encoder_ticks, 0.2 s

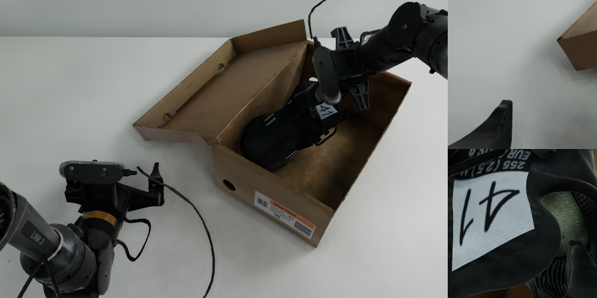R joints 9 127 -111 19 46 -112, 559 -171 107, 48 26 -84, 80 27 54, 19. L joints -32 116 -29 -27 -66 3, 398 190 44, 94 -4 -34, -4 -100 0, 100. Camera 34 32 581, 61 -2 -79, 0 -100 2
2145,3493,790,2263,2577,778,19,1687,3366,1714,1739,1295,2081,100

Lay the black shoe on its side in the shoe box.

2161,3509,734,2165,2668,845,23,1683,3374,1694,1728,1292,2088,100
